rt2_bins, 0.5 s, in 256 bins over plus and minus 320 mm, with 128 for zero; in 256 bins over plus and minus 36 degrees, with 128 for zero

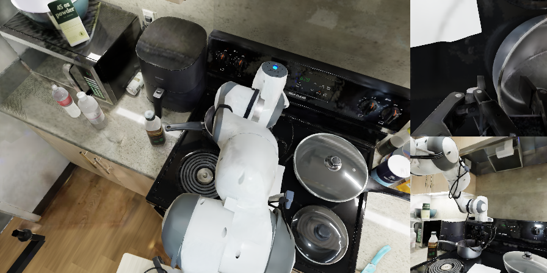R 656 -31 157, -1 4 -100, 25 97 3, 45. Camera 148 8 1036, 45 12 -89, 26 -97 0

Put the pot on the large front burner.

0 128 128 121 128 128 128 123
